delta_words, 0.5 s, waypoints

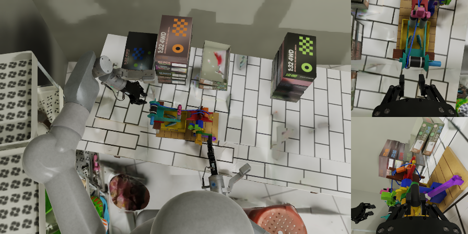R 159 1137 346, -11 5 99, 26 96 -2, 15. L -110 1026 500, 51 86 0, 0 0 -100, 25. Camera 1236, 1 93 38, 100 -2 0

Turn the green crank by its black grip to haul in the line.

R left 7 down 18 near 1 tipaway 0 close 12 L right 0 tipaway 0 open 1
